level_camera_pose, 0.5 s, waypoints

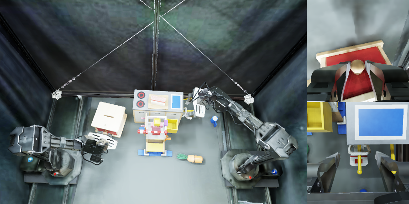R 201 1052 474, -32 95 4, 6 -2 100, 64. L -239 1188 384, -10 83 54, -94 -26 23, 23. Camera 1245, 2 90 44, 100 -2 0
R550763369468595504506498600064 L440797346490583554406474523023

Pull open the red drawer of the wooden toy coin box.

R550763369468595504506498600065 L436798331490584554406474522000
